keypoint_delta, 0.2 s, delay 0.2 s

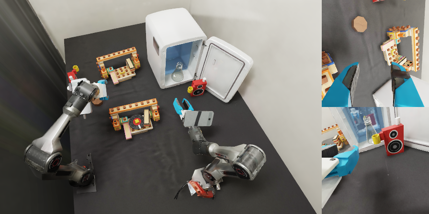R 118 887 565, -19 21 96, 95 30 12, 40. L -274 797 574, -11 80 59, -6 -60 80, 60. Camera 1030, 1 86 51, 100 -1 0

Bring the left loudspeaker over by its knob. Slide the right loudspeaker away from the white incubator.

R550531529499527496512511497 L394520588420524449541502500
